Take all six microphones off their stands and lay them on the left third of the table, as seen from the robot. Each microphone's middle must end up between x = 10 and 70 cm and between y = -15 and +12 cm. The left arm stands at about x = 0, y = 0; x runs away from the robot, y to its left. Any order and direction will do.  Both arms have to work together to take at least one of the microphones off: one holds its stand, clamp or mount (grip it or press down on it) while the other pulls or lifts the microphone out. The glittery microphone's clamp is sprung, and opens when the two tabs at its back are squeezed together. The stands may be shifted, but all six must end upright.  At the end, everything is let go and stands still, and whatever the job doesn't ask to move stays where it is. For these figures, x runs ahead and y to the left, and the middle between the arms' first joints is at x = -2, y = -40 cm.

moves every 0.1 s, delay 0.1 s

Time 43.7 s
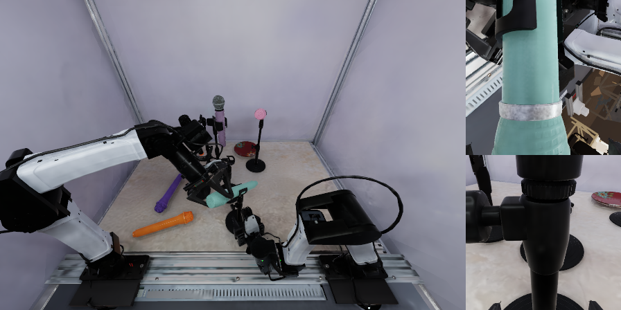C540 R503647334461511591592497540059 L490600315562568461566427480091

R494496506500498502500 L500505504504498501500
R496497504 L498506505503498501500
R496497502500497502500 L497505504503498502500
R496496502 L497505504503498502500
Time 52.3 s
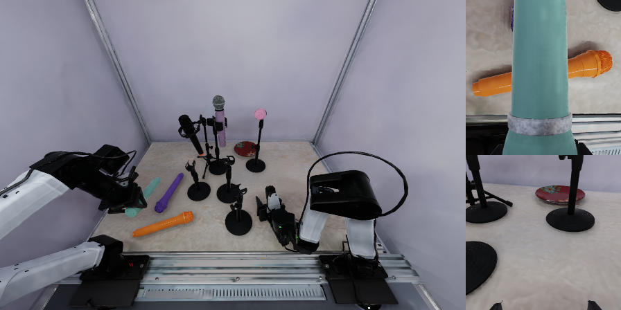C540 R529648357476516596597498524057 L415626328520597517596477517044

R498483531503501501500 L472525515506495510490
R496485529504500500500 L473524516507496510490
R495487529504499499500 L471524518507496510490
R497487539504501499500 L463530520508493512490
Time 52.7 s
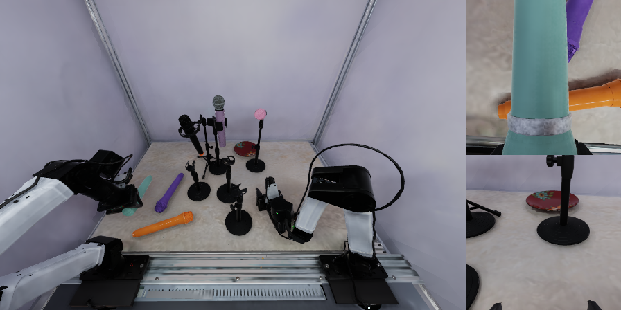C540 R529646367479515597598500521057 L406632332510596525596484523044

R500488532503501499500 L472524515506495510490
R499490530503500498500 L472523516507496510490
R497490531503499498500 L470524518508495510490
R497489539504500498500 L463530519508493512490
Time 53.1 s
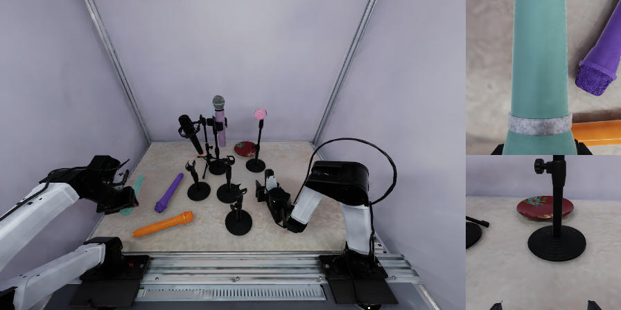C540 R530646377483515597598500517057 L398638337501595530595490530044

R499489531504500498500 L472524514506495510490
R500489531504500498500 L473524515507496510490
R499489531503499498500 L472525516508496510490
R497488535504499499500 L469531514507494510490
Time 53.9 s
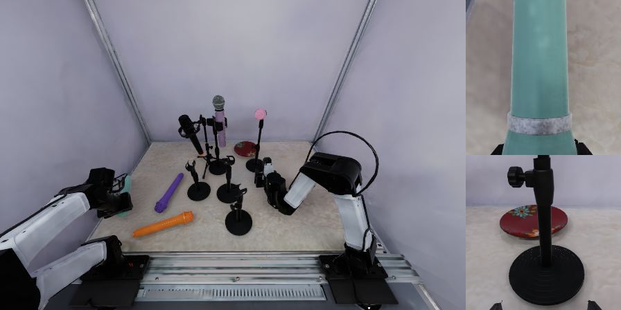C540 R532646396487515598599501513057 L384652344484591539592499539044

R498486518504499498500 L495522502
R499486516504499498500 L496519501
R499486514505499498500 L496517501
R499487513505500498500 L497516499
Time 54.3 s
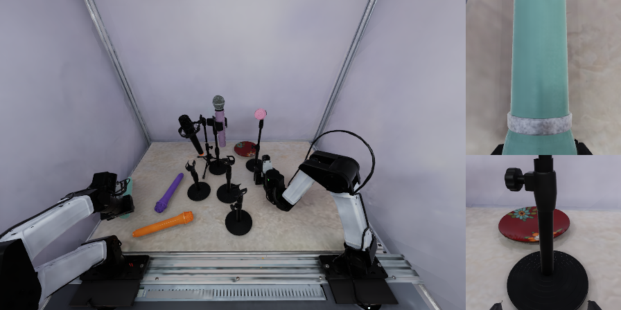C540 R533646400487515598599501513057 L384657344484590540592500539044

R499487513505500498500 L498516498
R499485513505500499500 L498517497
R499483512505500499500 L498515497
R499484509505499499500 L498512497
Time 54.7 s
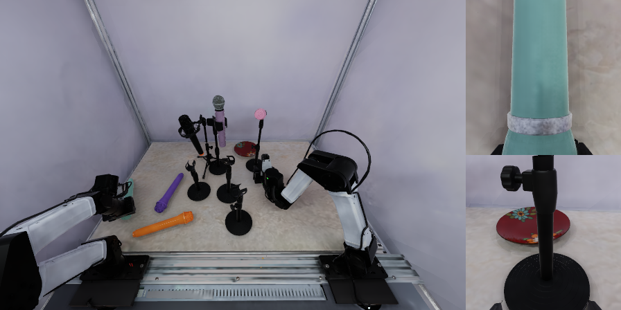C540 R532647402487515598599501513057 L383660344484590539592500539044

R499485507505499499500 L498509497
R500486506505500499500 L498508496
R500485505505500499500 L499509495
R499484505505500499500 L499508495
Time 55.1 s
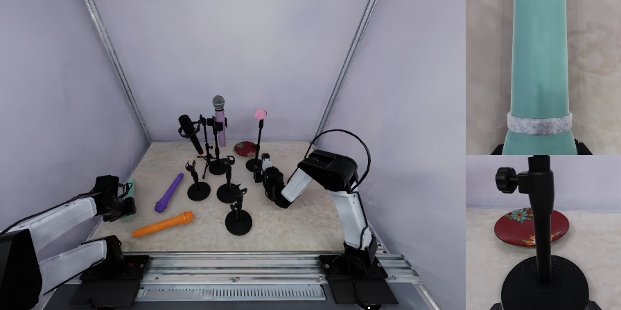C540 R532647403487515598599500513057 L383661344483590540592500539044

R499484505505500499500 L499504497
R500485504504500500500
R500488502504500501500
R500490501503500502500
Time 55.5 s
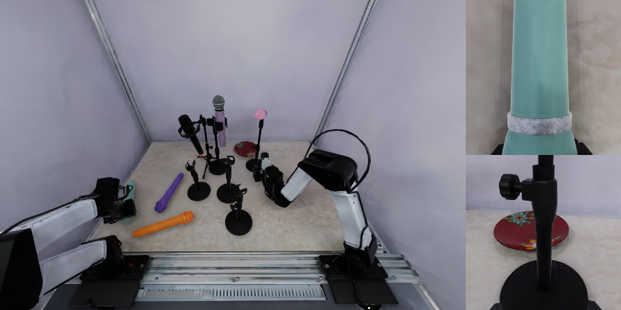C540 R532646404487513598599497513057 L383662344483590540592500539044

R499491500502500502500
R499493500
R500494500
R500495500
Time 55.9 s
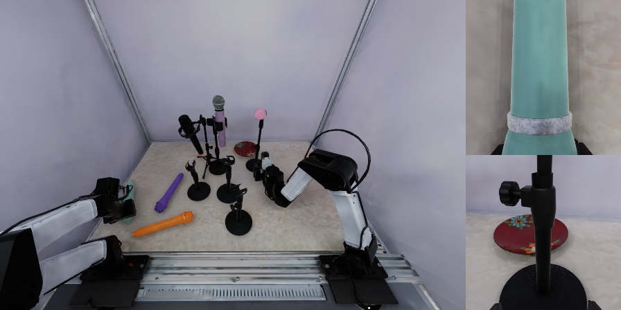C540 R532645404487512598599498513057 L383662344483590539592501539044

R500495500
R500496500
hold
hold
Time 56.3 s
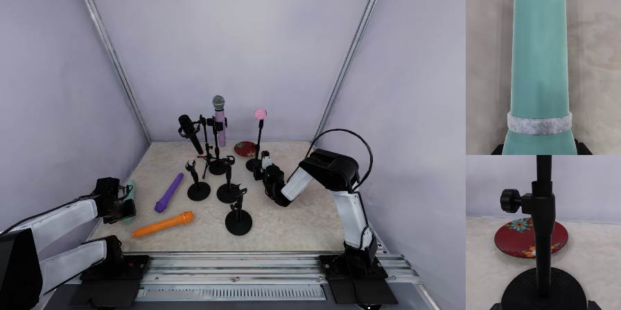C540 R532643404487511599599498513057 L383662344483590539592501539044

R500502499
R500503499
R500503499
R500503499
R500503499
R500503499
R500503499
R500502499
R500502499 L500500500499500500520
R500502499 L500500500499499500520
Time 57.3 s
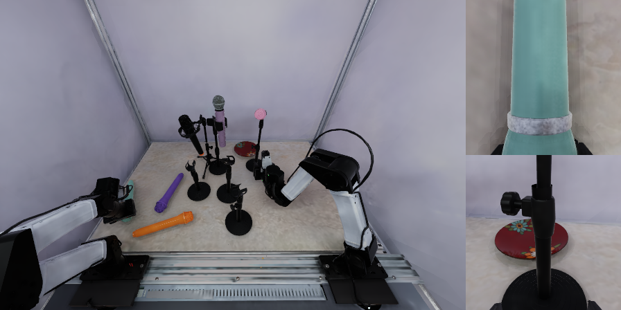C540 R532643404487511599599498513057 L383662344483590540592501539044

R500502499 L500500500499500500519
hold
hold
hold
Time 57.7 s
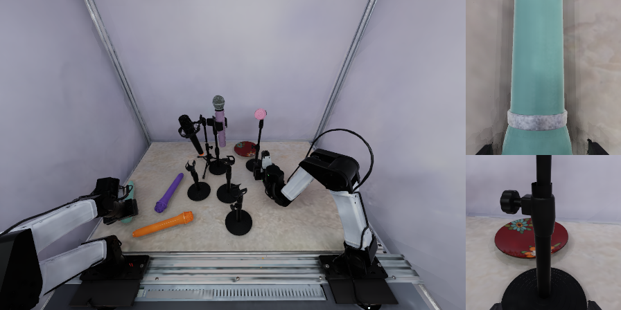C540 R532643404487511599599499513057 L383662344482590539592501539063

R499500505 L499493503503500501500
R498499511 L498487507507500502500
R497498516501500500500 L496476511513500504500
R496497520 L494467514518500506500
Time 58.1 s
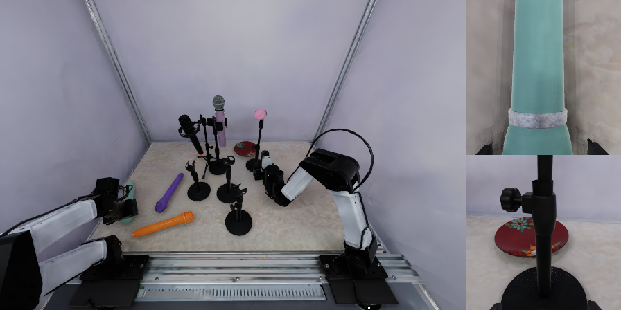C540 R531642405486511598599499514057 L383660344481588543592500539063

R497500519 L500461515515500502500
R499507517 L507459515510500498500
R499513515498500497500 L513458515505501495500
R499516514498500496500 L523459515504501490500
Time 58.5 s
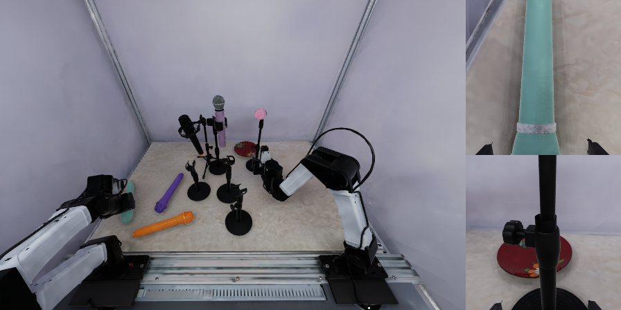C540 R531638410487508599599501513057 L383648349479581555592497539063

R498516514498499496500 L530462512503501487500
R498515514498499497500 L535467509502501484500
R499514512498500497500 L527478505500500487500
R499514512498500497500 L530479505501500486500
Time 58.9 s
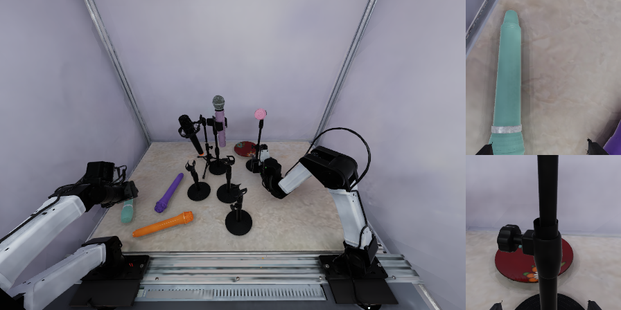C540 R530639413486508599599501514057 L390637353488581558592487537063

R499515512498500497500 L535478504500500484500
R499516514498500497500 L542472506502501482500
R500516511498500497500 L533475507502501485500
R500515512498500497500 L533476505502500484500
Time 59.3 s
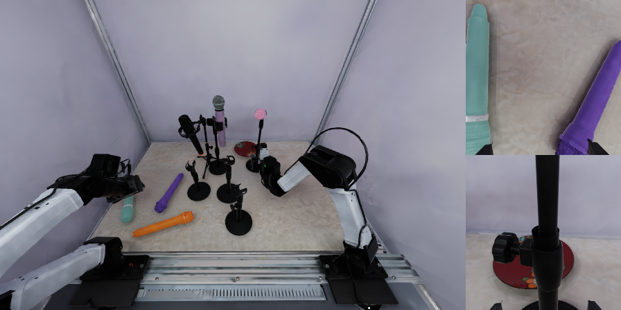C540 R530639416487508599599501513057 L400631354499581558591476535063

R500515512498500497500 L535476504501500483500
R499514514498500497500 L542471505501501481500
R500515512498500497500 L535475505502501485500
R500515512498500497500 L534475504501500484500
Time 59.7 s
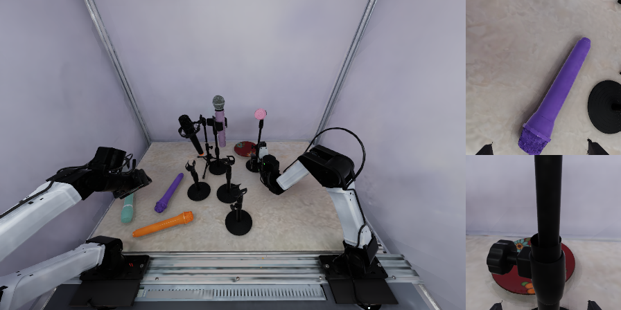C540 R530639418487508599599501513057 L410625355510580559587465533063

R500515512498499497500 L536475503500500484500
R499515514498499497500 L543469504501501482500
R500515512498500497500 L535473505501501485500
R500515509498500497500 L534474504501500484500
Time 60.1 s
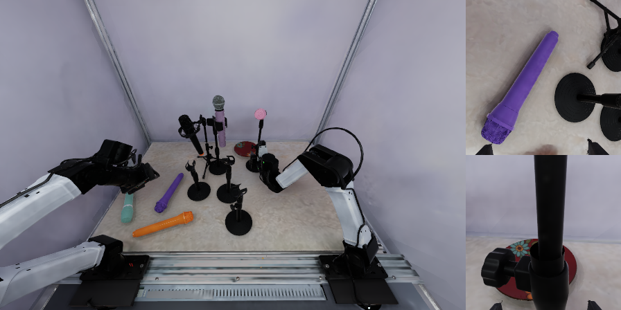C540 R529638420486508599599501514057 L420619356520579558583455532063

R501516506498500496500 L535473504500499484500
R500516504498500497500 L542467504501500482500
R500515504498500497500 L536471503501501485500
R500515504498500497500 L534472503501500484500
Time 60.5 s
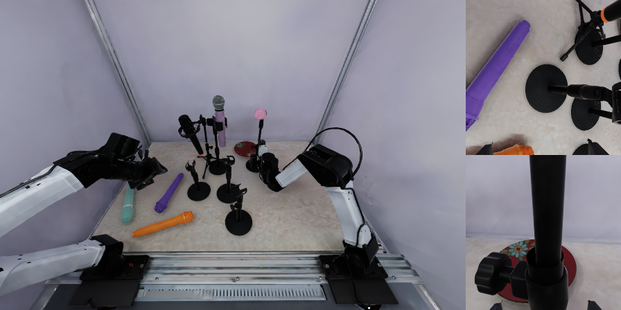C540 R529639421487509599599501513057 L429614357529577557578447533063

R501513504499500497500 L536471504500500483500
R501508503 L544465505501501482500
R501501502 L537468505502502484500
R500496501 L537467506502501484500
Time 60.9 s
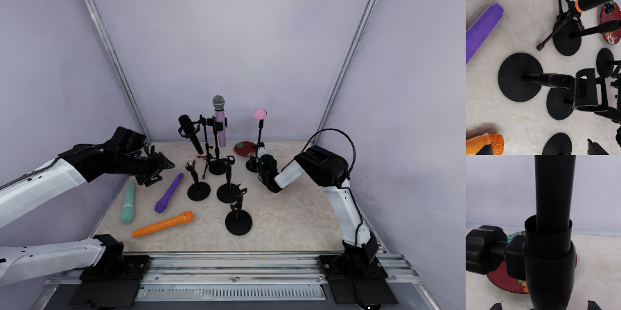C540 R529644422487511598599499513057 L439608357537575555572439534063

R500495501 L538466506502501483500
R499496500 L545461506502501481500
R499496500 L538467505502502484500
R500497500 L538466506502501484500
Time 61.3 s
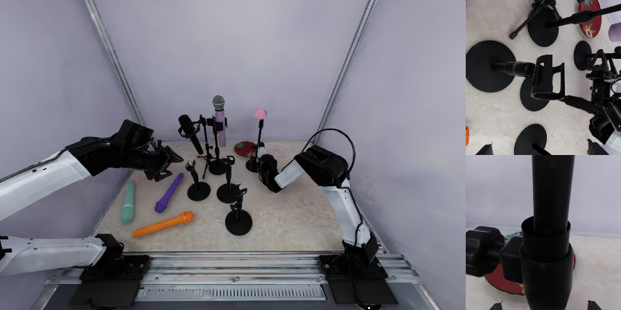C540 R530643422487511599599498513057 L448603358545571554565432534063

R500497500 L539465506501501483500
R500497500 L547460506502501481500
R500497500 L538465505502501484500
R500497500 L537464506502501484500
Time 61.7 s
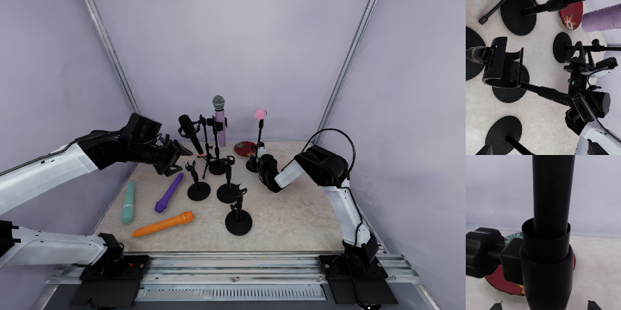C540 R529643422487511599599498513057 L458597359552567553558427535063

R500498499 L538463507502501483500
L546459507501502482500
L538465504502502484500
L538464504501502484500
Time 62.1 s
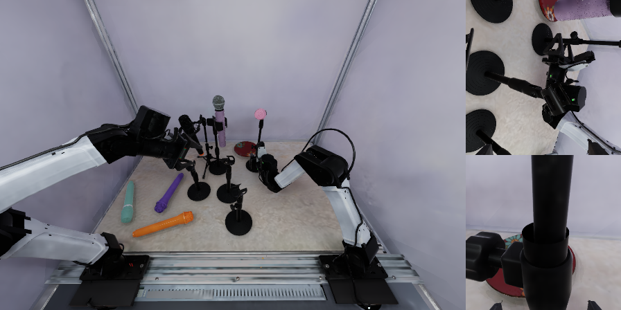C540 R529643422487510599599498513057 L468591362558562552551422536063

L539463504501501483500
L546458505501502481500
L538464504502502484500
L538465504501502484500
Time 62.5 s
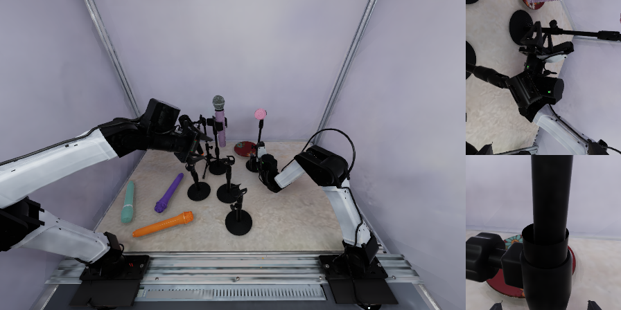C540 R529643422487510599599498513057 L478585363564557551543418537063

L539462504501502483500
L547457505501502481500
L538463502502502484500
L538465503501502484500
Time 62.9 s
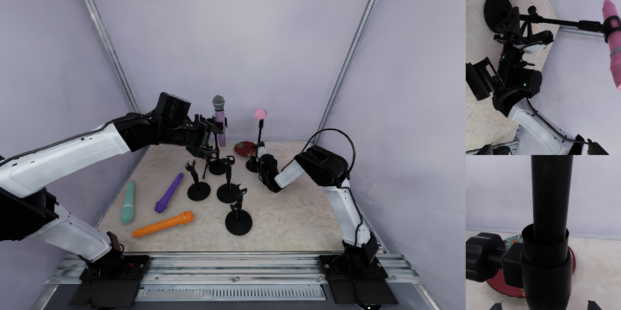C540 R529643422487510599599498513057 L489580365570551551534414539063

L538465504501502484500
L542461506502502483500
L537466504502502484500
L532471503502502486500
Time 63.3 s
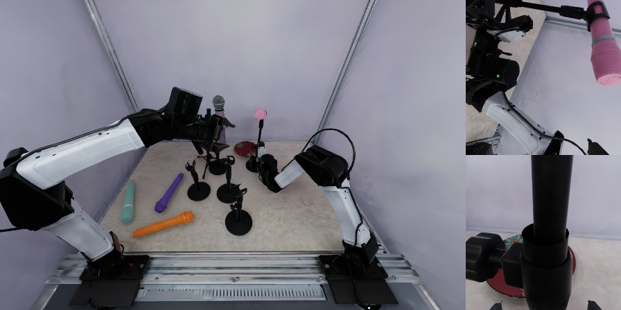C540 R529643422487510599599498513057 L499576367574545550527412540063

L527473503502502488500
L526473504503502488500
L524475502503502489500
L520477501503502490500
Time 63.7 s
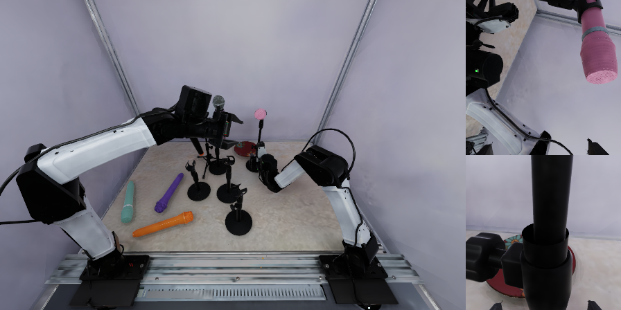C540 R529643422487510599599498513057 L505574369576542550522411541063

L518476500503502491500
L517475500503502491500
L516476500503502491500
L516478500503502491500
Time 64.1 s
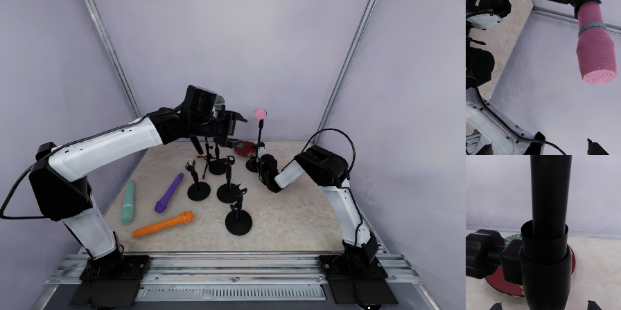C540 R530643422487510599599498513057 L508573370577540549520411541063

L514480499503502492500
L512480498503502492500
L510479497503502492500
L508478497503502493500
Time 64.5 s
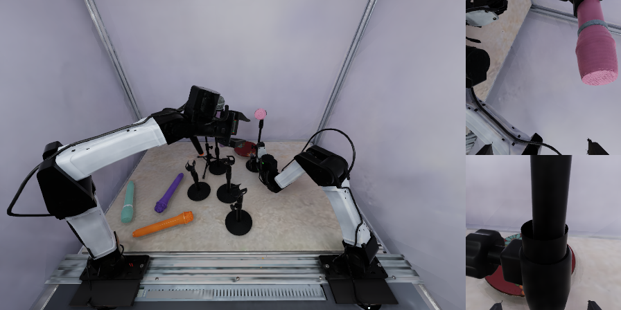C540 R530643422487510599599498513057 L510573371578539549519411542063

L508478497504502493500
L508479497504502493500
L506483496503502494500
L504489497502501496500
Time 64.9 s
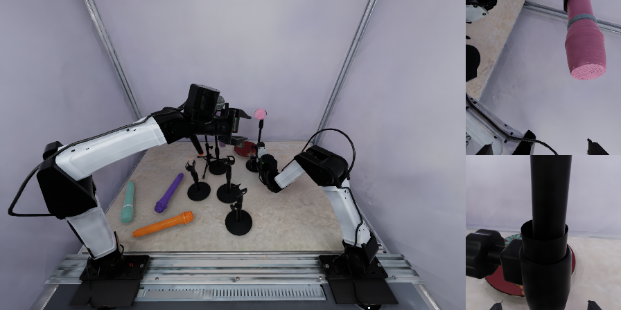C540 R530643422487510599599498513057 L511570370579535550515409539063

L502493498
L501495499
L500498499
hold
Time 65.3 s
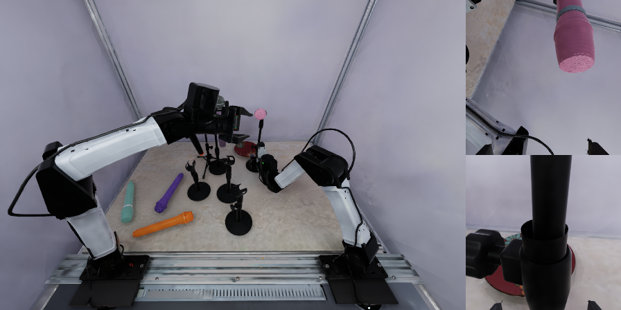C540 R530643422487510599599498513057 L512568370580532550513408538063

hold
L499502499
L499502499
hold
hold
L499502500
L499502500
L499502500
L499502500
L499502500
L499502500
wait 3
R500500500500500500460
R500500500499500500460 L499502500
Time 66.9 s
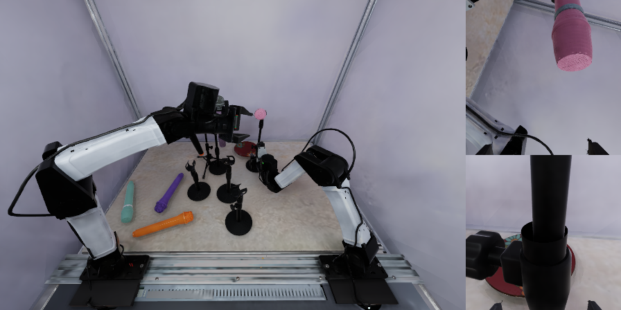C540 R530643422487510599599498513043 L512568370581532550513408538063

R500500500499500500460 L499502500
R500500500500500500482
R499501500499500500487
R500501500499500500486
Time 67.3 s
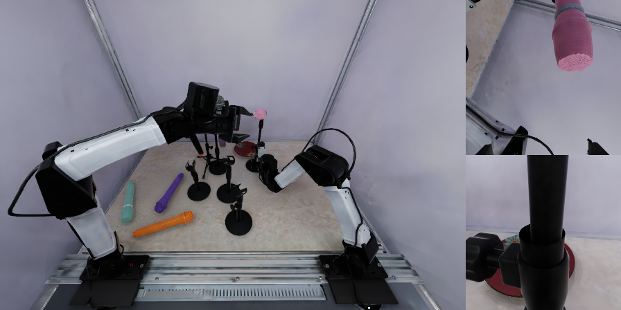C540 R530642422487510599599498513015 L512568370580533550513409538063

R499501500500500500486
R499497492
R499492484
R500492473
R498493468
R499493477
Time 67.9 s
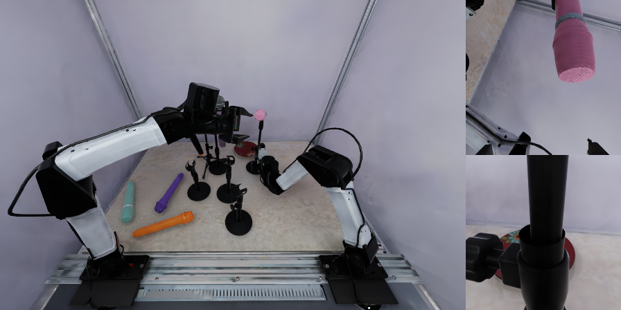C540 R529642415486513598599497515015 L512568370580533549514409539063

R500493480
R502493483503501502490
R503493482503502502490
R502493485503502502490
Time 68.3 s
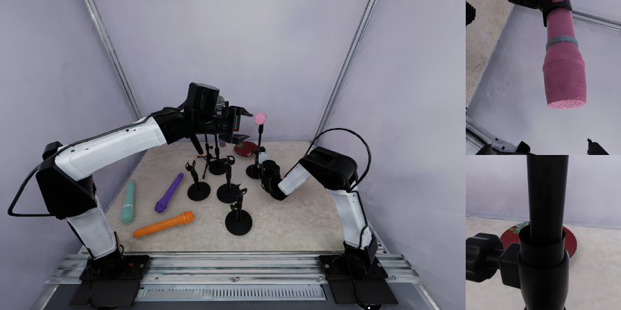C540 R529642408485513598599497516015 L512568370580533549514409539063

R502495489503502502490
R502496491503502502490
R502497492503502502490
R502498492502502502490
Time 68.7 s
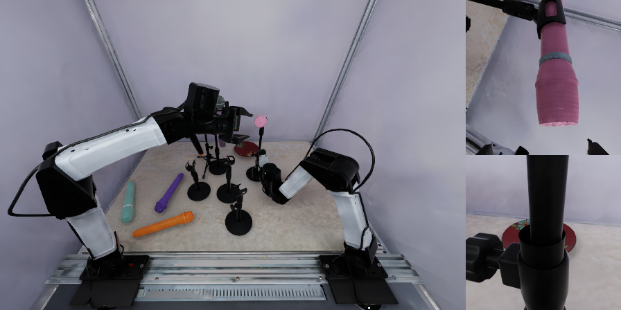C540 R529642405485512598599497515015 L512568370580533549514409539063

R502499492
R502500492
R502500494
R501500497
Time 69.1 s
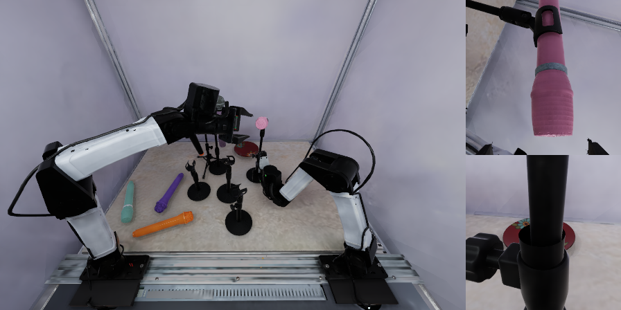C540 R529642402486512598599498515015 L512568370580533549514409539063

hold
hold
hold
hold
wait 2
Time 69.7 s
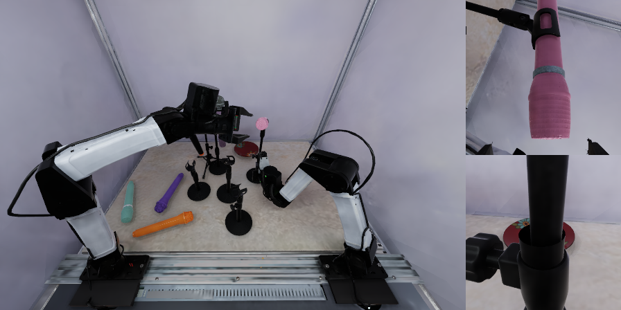C540 R529642402486511598599498514015 L512568370580533550514409538063

hold
hold
hold
L507501505500500500529
L513502509500500500529
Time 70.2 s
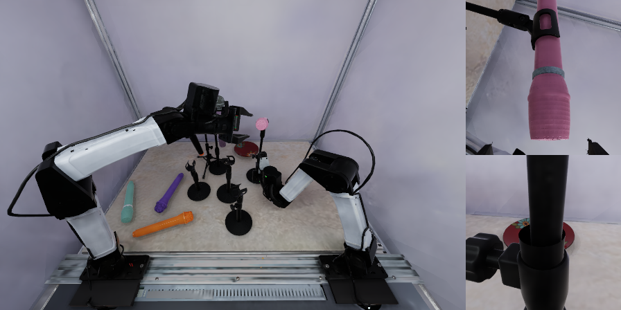C540 R529642402486511598599498514015 L512568370580533550514409538073

L519502513500500499518
L524504516
L526509517
L525510517
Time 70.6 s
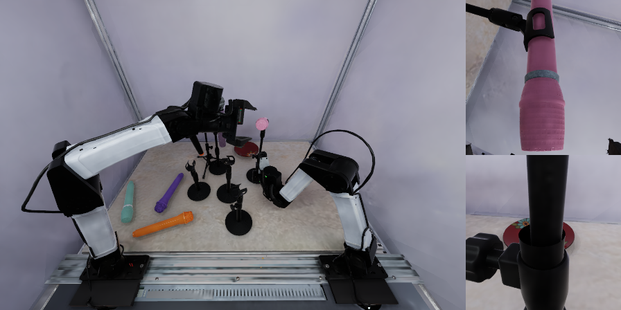C540 R529642402486511598599498514015 L516569373581532550513408538091

L524508515
L521506513
L518505511
L514505508
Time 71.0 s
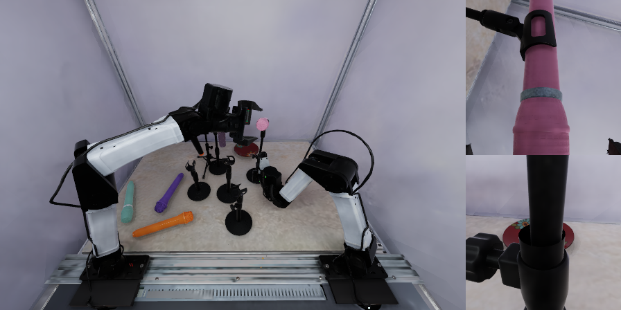C540 R529642402487511598599498514015 L521570376581532550513408538091

L512505508
L512506508
L514507508
L515508509
